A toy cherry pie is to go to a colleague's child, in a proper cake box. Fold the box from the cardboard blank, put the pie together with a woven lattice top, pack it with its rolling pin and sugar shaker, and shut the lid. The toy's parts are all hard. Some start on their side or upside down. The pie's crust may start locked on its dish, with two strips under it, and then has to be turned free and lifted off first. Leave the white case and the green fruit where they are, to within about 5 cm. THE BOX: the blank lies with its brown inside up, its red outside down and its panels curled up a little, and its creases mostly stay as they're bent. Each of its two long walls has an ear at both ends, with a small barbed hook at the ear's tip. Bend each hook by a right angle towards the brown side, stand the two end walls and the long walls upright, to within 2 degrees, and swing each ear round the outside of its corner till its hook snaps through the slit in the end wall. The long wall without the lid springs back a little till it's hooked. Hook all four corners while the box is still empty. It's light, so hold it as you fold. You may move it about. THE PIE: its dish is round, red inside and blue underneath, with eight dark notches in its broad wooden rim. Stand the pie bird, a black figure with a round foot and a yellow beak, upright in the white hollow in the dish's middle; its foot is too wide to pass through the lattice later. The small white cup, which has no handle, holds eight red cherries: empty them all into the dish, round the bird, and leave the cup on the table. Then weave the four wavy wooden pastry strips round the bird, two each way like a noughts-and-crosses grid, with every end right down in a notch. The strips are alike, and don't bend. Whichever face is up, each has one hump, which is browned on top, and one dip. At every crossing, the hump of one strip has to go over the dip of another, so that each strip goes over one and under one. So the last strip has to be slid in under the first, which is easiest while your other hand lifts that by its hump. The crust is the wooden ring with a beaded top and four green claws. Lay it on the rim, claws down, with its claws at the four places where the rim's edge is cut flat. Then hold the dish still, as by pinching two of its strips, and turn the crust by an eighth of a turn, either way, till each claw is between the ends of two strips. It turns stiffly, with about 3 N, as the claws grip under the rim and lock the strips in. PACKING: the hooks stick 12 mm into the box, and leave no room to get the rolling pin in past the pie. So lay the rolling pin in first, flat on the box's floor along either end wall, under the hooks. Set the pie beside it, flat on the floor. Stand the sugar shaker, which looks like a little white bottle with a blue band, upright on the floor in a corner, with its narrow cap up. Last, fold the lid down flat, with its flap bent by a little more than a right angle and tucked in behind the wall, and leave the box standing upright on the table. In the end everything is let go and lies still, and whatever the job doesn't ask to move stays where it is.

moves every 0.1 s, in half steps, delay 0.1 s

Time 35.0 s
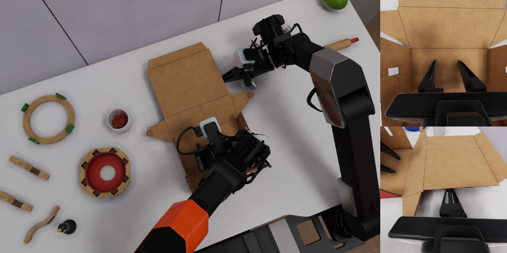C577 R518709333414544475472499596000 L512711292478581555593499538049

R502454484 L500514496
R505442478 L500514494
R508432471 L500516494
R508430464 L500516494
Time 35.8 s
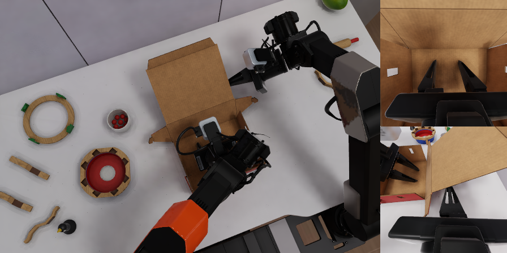C577 R523694324414546476473500596000 L512711292479580556593498538049

R508458456 L500512496
R504466465 L502512496
R498478478 L502512496
R494484484 L502512496
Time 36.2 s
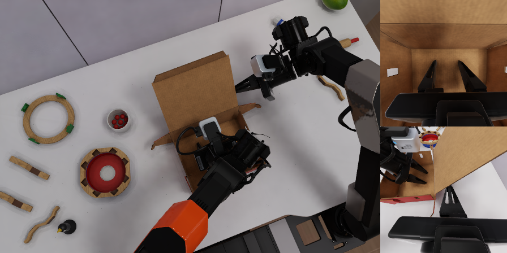C577 R526689318414546476473500596000 L513711292479580556593498538049

R493488491 L500512496
R493490491 L500512496
R494492489 L502512496
R493492491 L502512496
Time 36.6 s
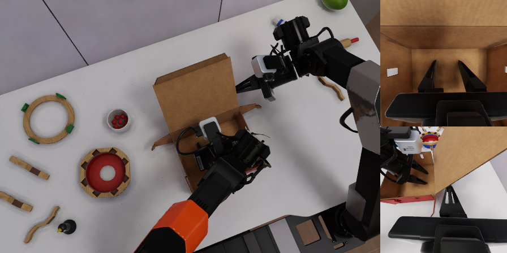C577 R526689318414546476473499596000 L513711292479580556593498537049

R493492491 L502512496
R496496494 L499512497
L499512497
L500512496
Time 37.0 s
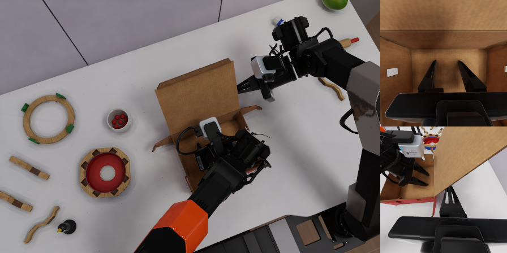C577 R525688317414545475472499596000 L513711292479580556593498537049

L502512496
L500512496
L499512497
L499512497
L500512496
R504502512 L502512496
R508504523499498502500 L502512496
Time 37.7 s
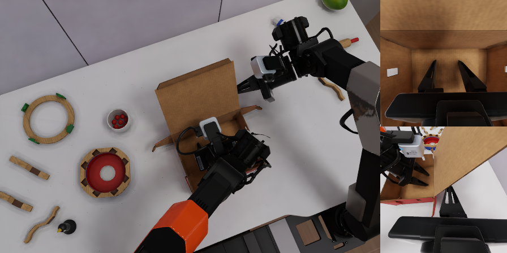C577 R525687316414545475472499596000 L513711292479580556593498537049

R538502523498504490514 L499512497
R568500518497514475506 L499510497
R572510504497528462505 L502492496
R559516488498534454500 L502476496
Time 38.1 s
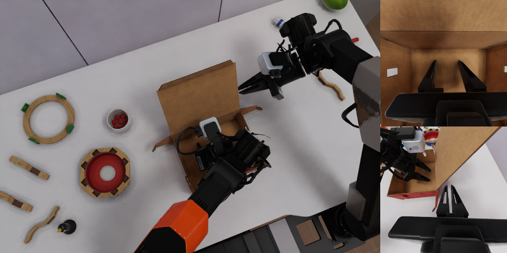C577 R532688318418552477476506597006 L513711292479581555593499537049

R556518476501538455508 L507442483
R556514476504540458506 L513406475
R558512476507544462500 L512384470506506496500
R552510479509546467500 L503380471502512494500
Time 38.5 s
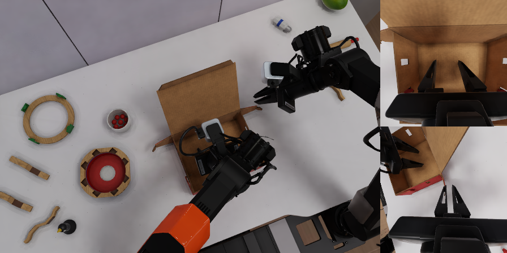C577 R542693313435575495507512599012 L513706287477584550593504536049

R541506485509534478500 L456402481492528492500
R530502491510522487500 L420424495486542488500
R519500501508514492500 L386438498490542487500
R510502502504506495500 L384436502498542484500
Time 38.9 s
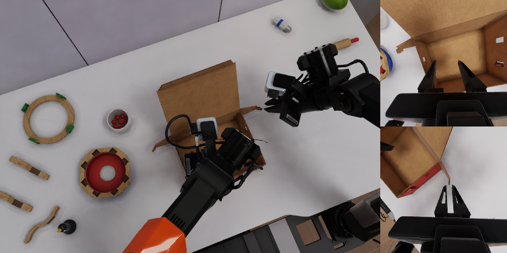C577 R548694309446583511528506596012 L506697282492591541599504510049

R508502508 L395452497507544483476
R510504508 L397464498515542485476
R509504510 L400478495522540488476
R509504510 L402486496526538489487
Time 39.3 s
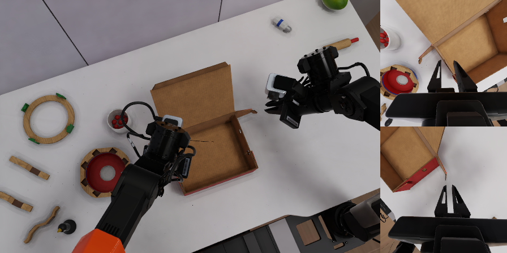C577 R548694309446584512529505596012 L489695280517591538596493472024

R506504507 L423486498524524495493
R505504504 L441488497518512499500
R503502503 L468488499510504502500
L480488500506496502500
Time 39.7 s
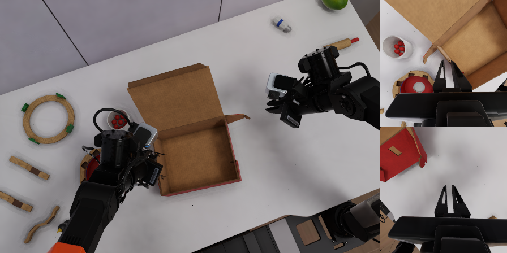C577 R549694310447584513530504595012 L478696280531584544588492453014

L490486502506498502500
L490486502506498502500
L490486502
L492484503
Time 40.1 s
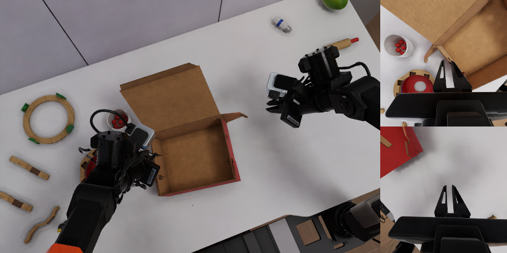C577 R549694310447584513530504595012 L477696280531584544588492453014

L494486504
L497490503
L497492503
L499494502
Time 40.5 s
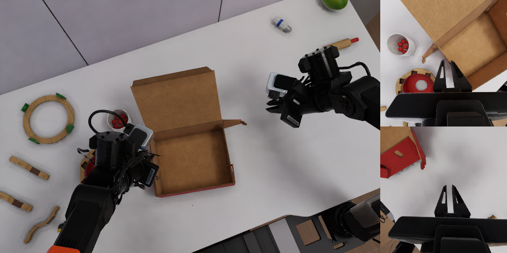C577 R549694310448584513530504595012 L477695280529584545589494454014

hold
hold
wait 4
R486500486496506498500 L480502507497508501500
R472500469494514498500 L458502513492518503500
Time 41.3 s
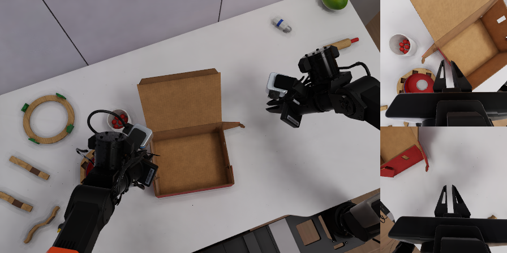C577 R549695310448584514532504595012 L476694280530584545588495452014

R451498447496520500500 L430504523491522501500
R441494434496526500500 L415510527491526496500
R451492445499516502500 L427514524492516494500
R466492462501508503500 L447516519493508495500
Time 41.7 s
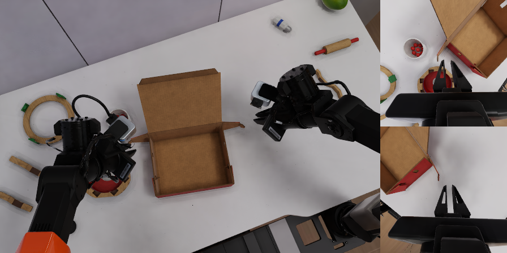C577 R540695301452586518548508587012 L464692283537585537578494437014

R488496482 L475516507494504498500
R494496489 L492510503
R500496496 L500506500
hold
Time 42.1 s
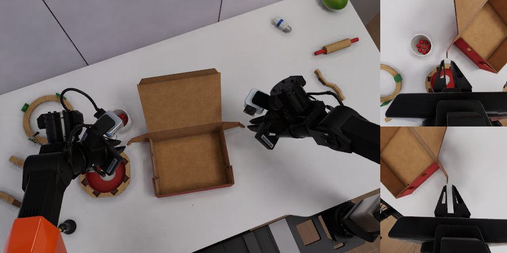C577 R538695298452585520551508586012 L460694285539585534576491435014

L500504500
L500504500
hold
hold
hold
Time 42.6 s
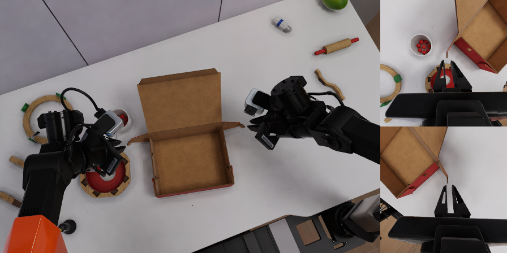C577 R538694298452585520551508586012 L460694285539586534576491435014

hold
R494514500 L506512502
R487526499 L513522505501502498500
R485536500 L517534505
R483540504 L518538508
R488532504 L516530504
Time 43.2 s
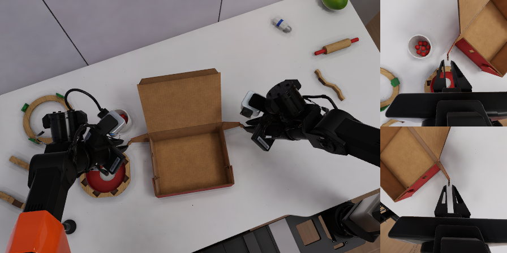C577 R535698298451585521550508586012 L461698286540585534575491435014

R492524503 L512522503
R497514503499500497488 L506512500497500501486
R499508502501500498488 L504506500499500502486
R500506500 L503504499
